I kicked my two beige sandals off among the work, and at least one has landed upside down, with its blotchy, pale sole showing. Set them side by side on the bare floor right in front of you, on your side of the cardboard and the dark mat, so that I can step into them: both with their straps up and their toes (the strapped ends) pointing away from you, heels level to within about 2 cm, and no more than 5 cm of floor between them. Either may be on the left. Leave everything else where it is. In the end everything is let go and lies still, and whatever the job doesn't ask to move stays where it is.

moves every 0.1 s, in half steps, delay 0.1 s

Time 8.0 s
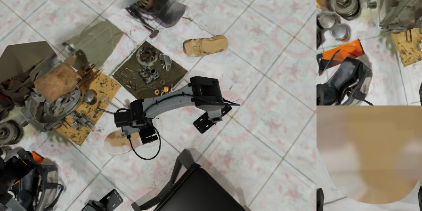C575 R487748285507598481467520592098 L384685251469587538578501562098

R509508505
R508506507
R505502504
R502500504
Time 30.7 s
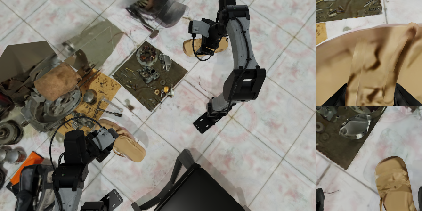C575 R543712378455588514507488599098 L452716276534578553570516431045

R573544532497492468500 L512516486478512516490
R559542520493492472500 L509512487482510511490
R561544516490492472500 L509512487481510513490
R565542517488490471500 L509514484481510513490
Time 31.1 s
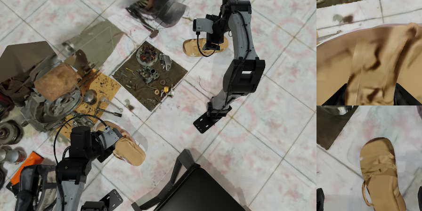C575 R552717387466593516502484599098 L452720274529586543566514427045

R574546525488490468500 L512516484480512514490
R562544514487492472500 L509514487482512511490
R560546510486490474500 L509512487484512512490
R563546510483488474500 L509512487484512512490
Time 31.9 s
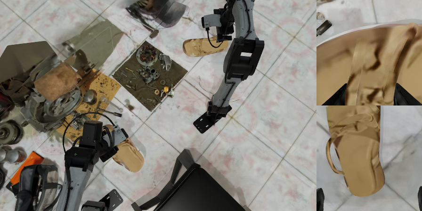C575 R569728402487598513489485598098 L453726272518595526559510420045

R567548508474486475500 L510514485482514511490
R564550497472488478500 L510518482480514514490
R554546484471490482500 L509522478475516516490
R534530471474494488500 L509524478474516517490
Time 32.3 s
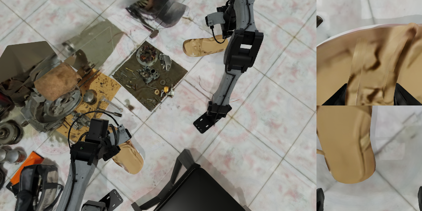C575 R578733410496599510482489598098 L454730271511598517554509416045

R520518462475496492500 L507526477474516517490
R510514455477498496500 L504526474475516516490
R506514454477500496500 L504524474475516516490
R506516454477500499500 L504528477478512513490
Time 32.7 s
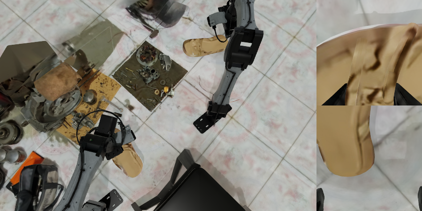C575 R580734411499600510479490597098 L454735270503600507547504412045

R504516456477502499500 L504532480481510510490
R503516454477502499500 L503538481486508504490
R503516454477502499500 L503544481490506502490
R503516454477502499500 L503550481492506501490
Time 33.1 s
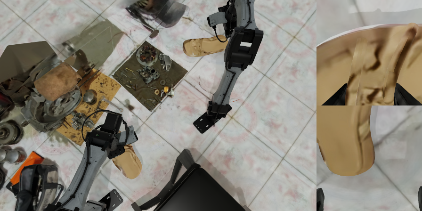C575 R580734411499600510479490597098 L454739270499600503545503411045

R503516454477502499500 L505548483492504501490
R503516454477502499500 L506534487493504499490
R503516454477502499500 L508530488494504498490
R502516459479502500500 L506526487493504496490
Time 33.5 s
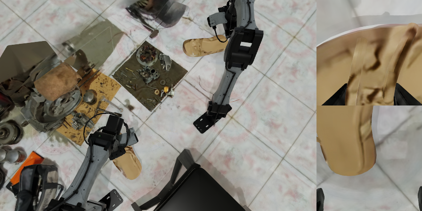C575 R580734409500600507479493597098 L454745269498600503545503411045

R501514466482502500500 L506528484491504498490
R501512474487502499500 L506528484490504499490
R500508482492502501500 L506528481490504499490
R500506484493502502500 L506524481490504499490
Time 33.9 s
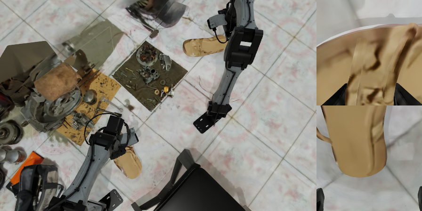C575 R581735407500600503479497598098 L454748270498600503544503410045

R500506484493502502500 L504522480491504498490
R500504484493502502500 L506520481491504498490
R498506485493502502500 L506518481491504498490
R498506485493500502500 L504518480490502499490
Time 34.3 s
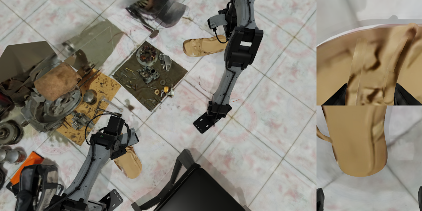C575 R581735407500600503479497598098 L454749270498600503544503410045

R498504485494500500500 L504518480490502499490
R498506485494502500500 L504516480490502499490
R498506485494500500500 L504518480490502499490
R498506485493500502500 L504516480490502499490
R496504486494500500500 L504516480490502499490
R498504487494500500500 L504516480490502499490
R498504487494500500500 L504516480490502499490
R496504486494500500500 L504518480490502499490
R496504486493500502500 L504516480490502499490
R496504486494502500500 L504516480490502499490
R496504486494500500500 L504516480490502499490
R498504487 L504516480490502499490
R498504487 L504516480490502499490
R498504487 L504516480490502499490
R496504486 L504516480490502499490
R496504486 L504516480490502499490
R496504489 L504516480490502499490
R498504487 L504516480490502499490
R498504487 L504516480490502499526
R496504489 L504516480490502499526
R496504489 L503514481490502499522
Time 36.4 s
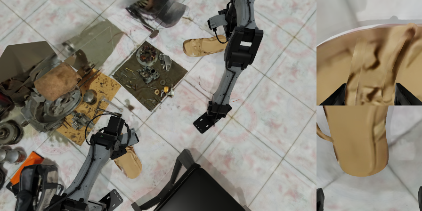C575 R581735407501600502479498598098 L454750268498600501543502410069

R496504489 L502502491
R496504489 L503494497
R496504489 L504492498
R496504489 L503492497
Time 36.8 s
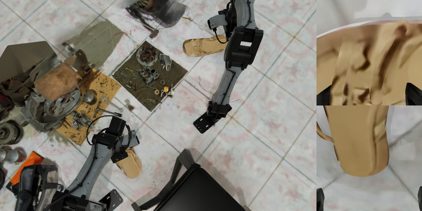C575 R581735406501600502479499598098 L454752268498600499543500410070

R498504490 L503494497
R498504493 L503480497
L503468497
L500440497501498493500
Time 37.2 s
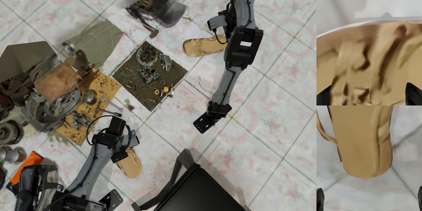C575 R581736405501600500479500598098 L454751267497600498543500410070

L496414499506498490500
L487400497516494479500
L475400489521490473500
L465414482525486466500
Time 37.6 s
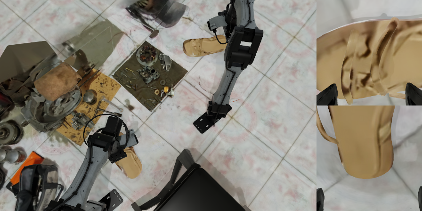C575 R581736405500600500479500598098 L453741268504600505546503411070

L466430478526486462500
L467444474526488459500
L472444478528490456500
L476442485532492454500
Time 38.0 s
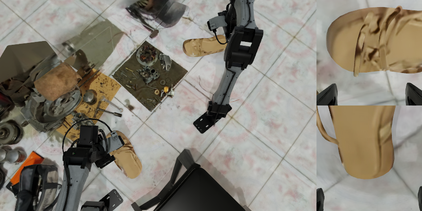C575 R581736405500600500479500598098 L444733264519596519557505418070

L478438489537492455500
L481438488537494455500
L482434490540494455500
L486436488538496456500
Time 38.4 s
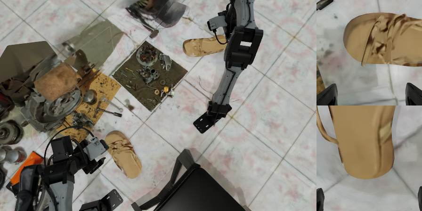C575 R581736405500600500479500598098 L437726262534586537567505426070

L492440488536498459500
L501446487530502465500
L505450488528504471500
L506454490525502474500
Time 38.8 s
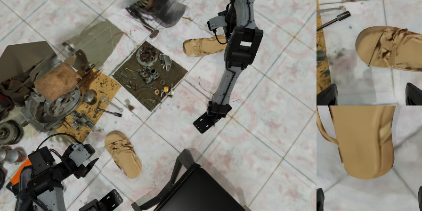C575 R581736405500600500479500598098 L433721261545575549571504430070

L505458491523502477500
L505462494520500480500
L505464494519500482500
L502464494517500483500
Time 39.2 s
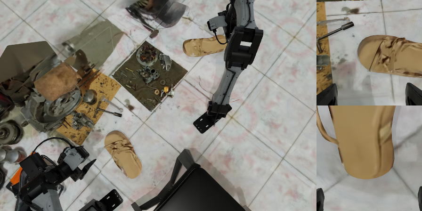C575 R581736405500600500479500598098 L432718260549567555573503431070

L501466493516498482500
L504468495515500483500
L507470498513500488500
L508472499511502491500
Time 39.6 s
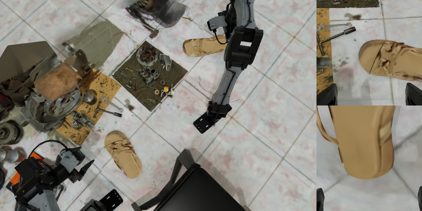C575 R581736405500600500479500598098 L431717259552563558573502432070

L507474498510500495500
L506476500508500494500
L506476500507500495500
L506476500507500495500
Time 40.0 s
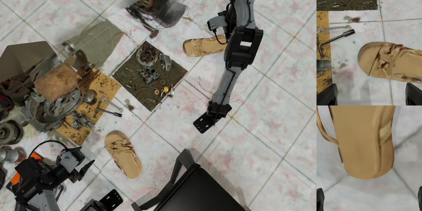C575 R581736405500600500479500598098 L431717259553562558573502432070

L504476498507498495500
L503476500507498495500
L503476500508500497500
L503476500508500497500
L503476500507498495500
L503476500507498495500
L503476500507498495500
R501508498502502501500 L503476500507498495500
R503516497504502501500 L503476500507498495500
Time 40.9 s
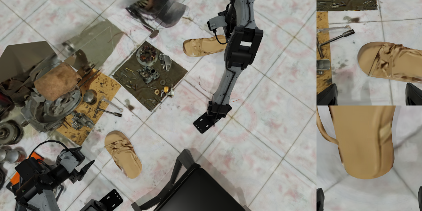C575 R581736405500600499479501598098 L431717259553562558573502431070

R503534497509502502500 L503476500507498495500
R503540503511500502500 L504478501507498495500
R506536511514500502500 L504482501507500498500
R507530519516500503500 L503488500
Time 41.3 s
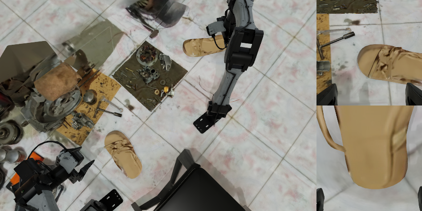C575 R581743401500600499480501598098 L431715259554559559573501432070

R506524521516500503500 L500490500
R503520518514500505500 L500492500
R501516517513498503500 L500492500
R500514516510498504500 L500492500
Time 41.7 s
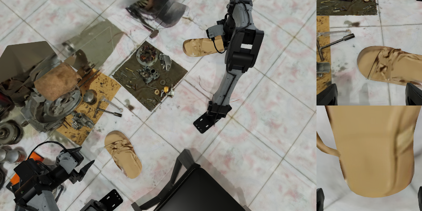C575 R582747401500600502481498598098 L432715259555559560573501432070

R500510516510498504500 L500492500
R500510516510498504500 L499492502
R499512513507498504500 L499492502
R499506513507498504500 L499494502
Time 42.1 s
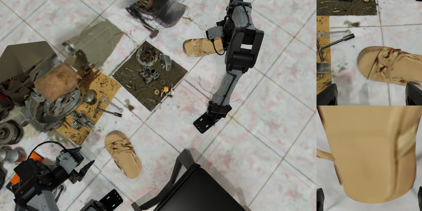C575 R582750402500600504481496598098 L432714259555559560573501432070

R499502513507498504500 L500496500
R499500510505498504500 L500496500
R498500509505498504500 L500496500
R498498509505498504500
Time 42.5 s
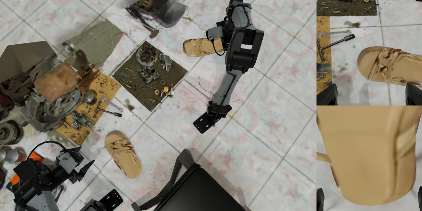C575 R582750402500600505481495598098 L432714259554559560573501432070

R498498509505498504500
R498498509
R498498509
R499498507
R499498504
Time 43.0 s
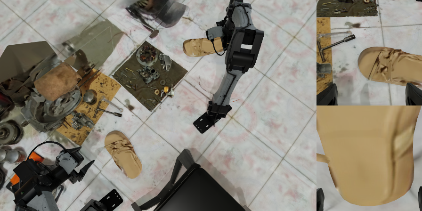C575 R582750403499600506481494598098 L432714259554559560573502432070

R499500504
hold
R500502503
R499506504
R500516506
R500524506
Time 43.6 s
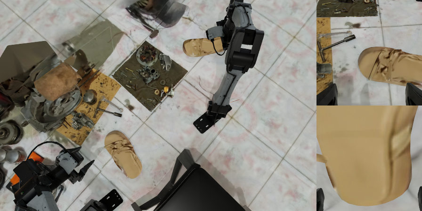C575 R582750404499600507481493598098 L432714259554559560573502432070

R499524504
R499526504
R499530504
R500534503
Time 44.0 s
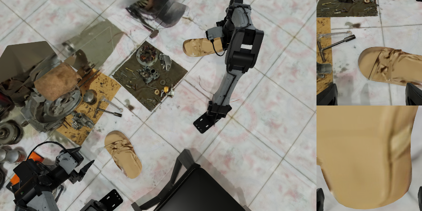C575 R582752404500600509481492598098 L432714259554559560573502432070

R499536502
R499536502
R499538502
R497536500493498502500
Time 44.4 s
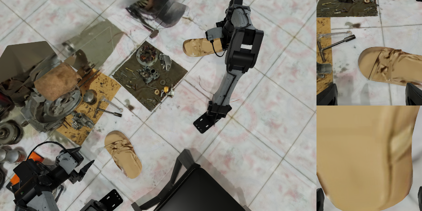C575 R582753405500600510481490598098 L432714259554559560573502432070

R498534499493498502500
R497532497493498502500
R497528497493498502500
R498528496493498502500
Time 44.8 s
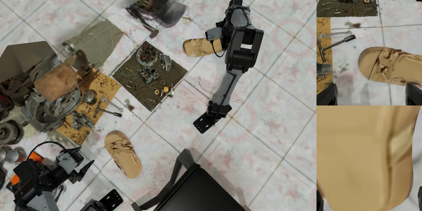C575 R582754405500600510481490598098 L432714259554559560573502432070

R498528496493498502500
R498528496493498502500
R498528496493498502500
R498528496493498502500
R497528495493498502500
R497524495493498502500
R498516496
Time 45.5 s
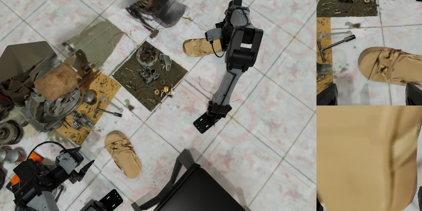C575 R582756404499600508480492598098 L432714259554559560573502432070

R498508499
R497506500
R497506500
R498506499
R497506500
R498506499
R497506500
R498506499
R498506499
R497506500
R497506500499500502473
R498506499499500502473
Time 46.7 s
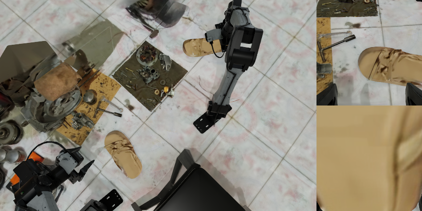C575 R582756404499600507480493598087 L432714259554559560573502432070

R497506500499500502484
R499506502499500502486
R499506502499500502486
R499506502499500502487
R499506502
R499506502
R499494502
R499482502
R491456495
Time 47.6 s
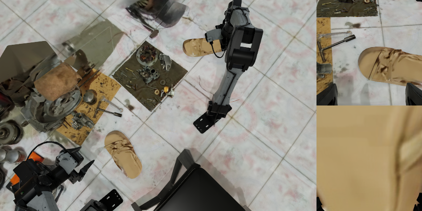C575 R582757404499600507480493598085 L432714259554559560573502432070

R482430490499504502490
R459404474502510501490
R438386459503516500490
R411374440506520500490
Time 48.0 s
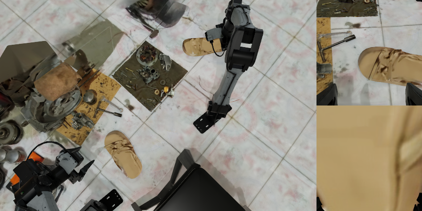C575 R579750402499600504483496598085 L432714259554559560573502432070

R397376426503524500490
R410402418500528500490
R427426417496528499490
R440440423496530499490
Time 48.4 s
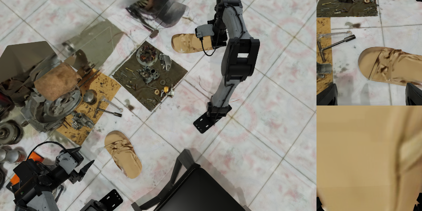C575 R563735393498600507489493599085 L432714259554559560573502432070

R460454443497524497490
R458452445500524497490
R457450440503524497490
R446444431503524497490
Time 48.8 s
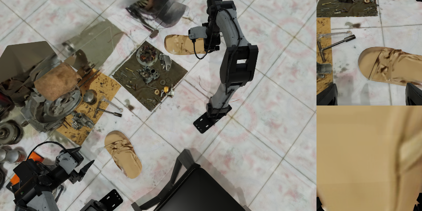C575 R555731386499600504498496600085 L432714259554559560573502432070

R461450444504520498490
R464452444504522498490
R462456440503524497490
R453456435503524497490
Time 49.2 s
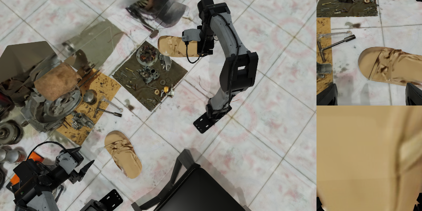C575 R548725378500600504505496600085 L432714259554559560573502432070

R447454427506524500490
R453454424507528501490
R462460432507526501490
R462462432509528502490
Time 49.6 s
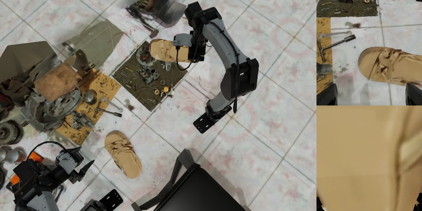C575 R538721368499600505512496599085 L432714259554559560573502432070

R460466430509528505490
R468472440509526505490
R468472437510528506490
R463474436511530509490
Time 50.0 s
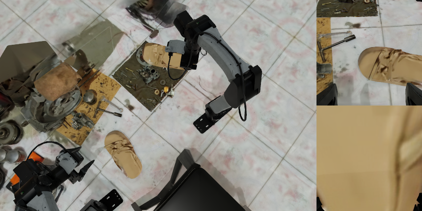C575 R531718358498600506520495598085 L432714259554559560573502432070

R468476445511524509490
R468478443511526509490
R468480440509530511490
R473482449509524511490
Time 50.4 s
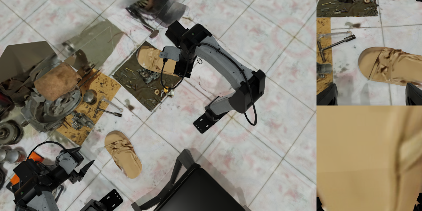C575 R524717348496600507527494596085 L432714259554559560573502432070

R472484446506526511490
R469486444506530511490
R473486452506524511490
R472490446505526510490
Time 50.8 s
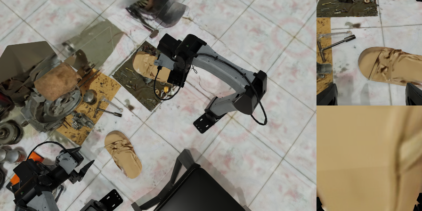C575 R518717338495600506533496594085 L432714259554559560573502432070

R472490444503528508490
R477490453503524508490
R475494449502524507490
R474498442500528506490
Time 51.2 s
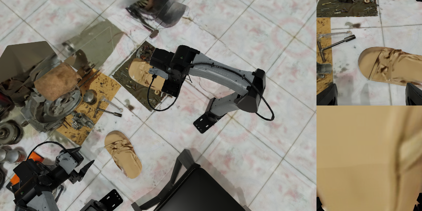C575 R515717329495600505541498591085 L432714259554559560573502432070

R477498450502524504490
R475506446502524501490
R472510444501528498490
R477508450503524500490
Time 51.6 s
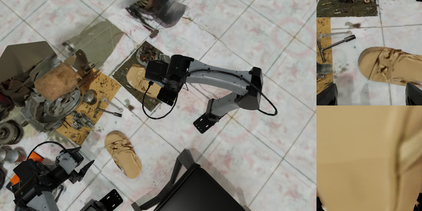C575 R511719319497600502547499588085 L432714259554559560573502432070

R474510445503526500490
R472510444503528500490
R472510446504524501490
R468514443505526504490
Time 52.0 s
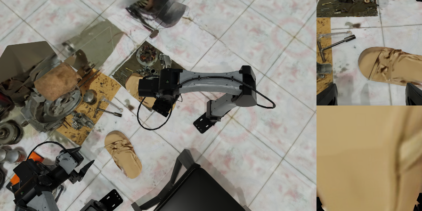C575 R508723308505600501553497585085 L432714259554559560573502432070

R466512438503528508490
R466512438505526510490
R466518436504526511490
R466522433504526511490
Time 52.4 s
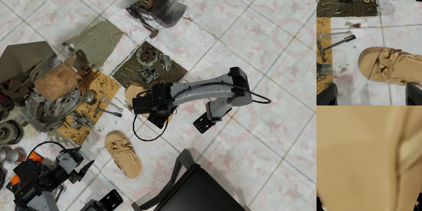C575 R505727298506600501560495580085 L432714259554559560573502432070

R467524431504526511490
R470530428502526510490
R471532427502526510490
R473534425504526511490
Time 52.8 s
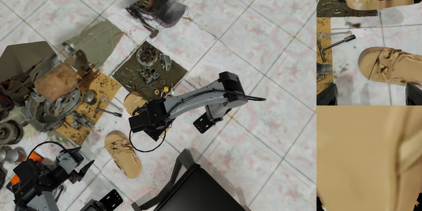C575 R502732286506600500566496575085 L432714259554559560573502432070

R477522448504522511490
R477526450504522511490
R477532448504522511490
R479540439503520508490
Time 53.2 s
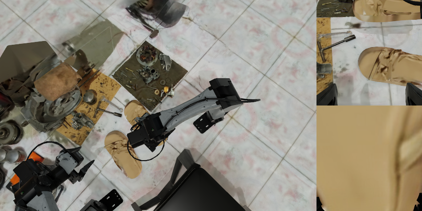C575 R500738276506600500572496570085 L432714259554559560573502432070

R481546446503518508490
R482544463502516510490
R484536475502514513490
R486524482502512513490
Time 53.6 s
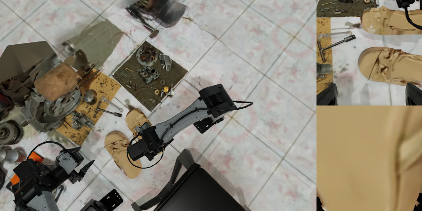C575 R499747269507600500575495566085 L432714259554559560573502432070

R486520488504508511490
R487518494502506510490
R489518498503504508490
R492516501503502508490
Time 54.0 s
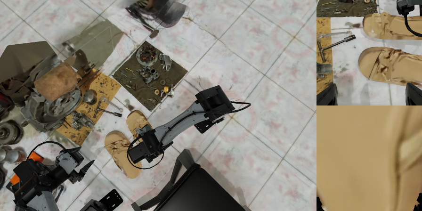C575 R499751268505600499577496564085 L432714259554559560573502432070

R490514499503502508490
R492508501503502508490
R492508501505502507490
R493510502505502507490
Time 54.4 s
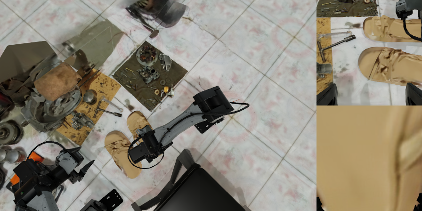C575 R498753267505600499577497564085 L432714259554559560573502432070

R493506502505502507490
R495502503505502507490
R493496502505502507490
R493496502505502507490
